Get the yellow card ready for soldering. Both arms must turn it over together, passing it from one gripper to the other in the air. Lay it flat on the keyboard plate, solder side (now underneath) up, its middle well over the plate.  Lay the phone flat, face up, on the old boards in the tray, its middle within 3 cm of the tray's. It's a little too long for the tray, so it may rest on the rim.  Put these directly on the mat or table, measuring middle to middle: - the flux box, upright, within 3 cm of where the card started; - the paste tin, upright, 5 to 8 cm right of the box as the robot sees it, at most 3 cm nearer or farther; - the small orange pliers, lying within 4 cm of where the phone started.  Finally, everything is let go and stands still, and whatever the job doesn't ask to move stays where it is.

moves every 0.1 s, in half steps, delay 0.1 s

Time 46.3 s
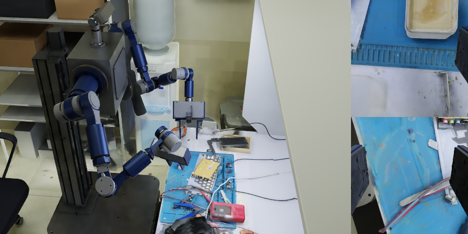C535 R502799583519589542591501458052e441754502 L518804642500588453400500500073e470772716

L569466605500482500500
L564468602500482500500
L546476573500488500500
L531486547502492500500
L514492522
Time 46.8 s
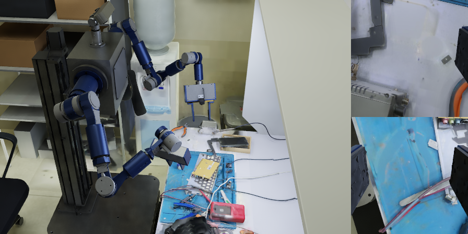C535 R502799583519589542591501458052e441754502 L534796667507588454401500485073e477769727

L503498506
hold
hold
hold
hold
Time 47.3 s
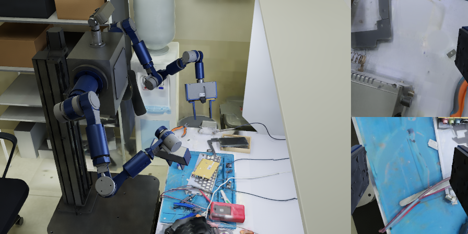C535 R502799583519589542591501458052e441754502 L535796669508589454401500484073e477769728

hold
hold
hold
hold
hold
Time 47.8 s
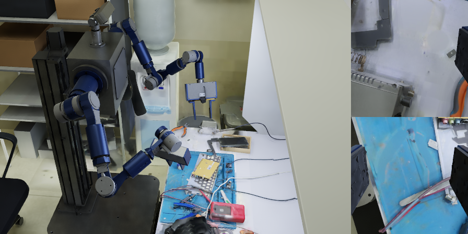C535 R502799583519589542591501458052e441754502 L535796669508589454401500484073e477769728

hold
hold
hold
hold
hold
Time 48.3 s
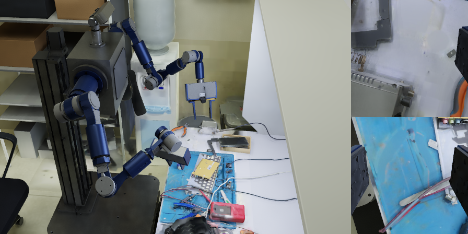C535 R502799583519589542591501458052e441754502 L535796669508589454401500484073e477769728

done
